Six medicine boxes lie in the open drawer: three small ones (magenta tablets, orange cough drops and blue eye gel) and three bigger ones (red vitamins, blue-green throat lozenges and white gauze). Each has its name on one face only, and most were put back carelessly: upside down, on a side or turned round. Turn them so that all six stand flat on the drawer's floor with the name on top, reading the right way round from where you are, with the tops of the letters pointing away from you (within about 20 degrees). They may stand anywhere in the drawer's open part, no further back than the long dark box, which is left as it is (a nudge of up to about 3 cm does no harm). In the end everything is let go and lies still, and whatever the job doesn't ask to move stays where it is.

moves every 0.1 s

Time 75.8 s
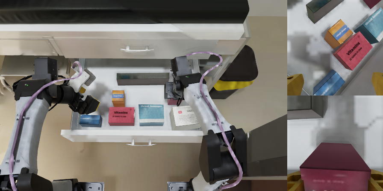C569 R535711332500597526600500500048 L455684318552581526571475435080

hold
hold
hold
R500500498499500500533
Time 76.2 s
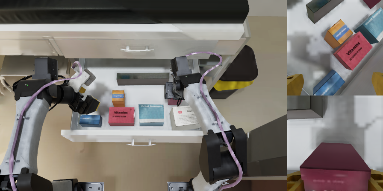C569 R535711332500597526600500501050 L455684318552581526571475435080

R500501497499500500533
R500495496498500500528
R501490494
R501479493497500500500
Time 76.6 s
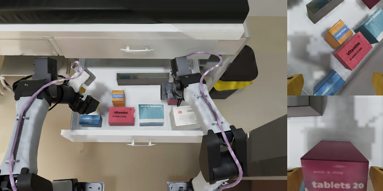C569 R535712331500597525600500501080 L455684318552581526571475435080

R501468494
R502454495
R504447492501501502500
R514444482502504504500
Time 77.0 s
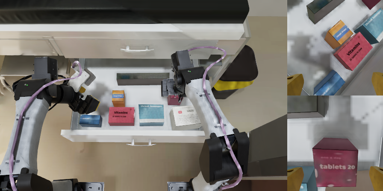C569 R535702331500597524600500501080 L455683318552581526571475435080

R522443474503507505500
R533450466503511506500
R537457463503513507500
R529469467502511506500
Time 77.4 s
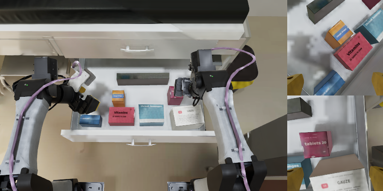C569 R547687324501596529599502489080 L455683318552581526571475435080

R520482471500508506500
R507493480498503505500
R499497486497501505500
R496497491498500504500
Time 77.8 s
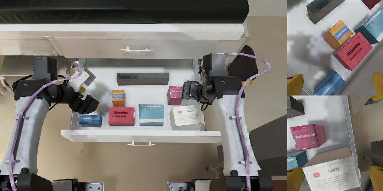C569 R551685320500596529599504484080 L455683318552581526571475435080

R497496492499500503500
R497495493500500503500
R497495494500500503500
R498495494
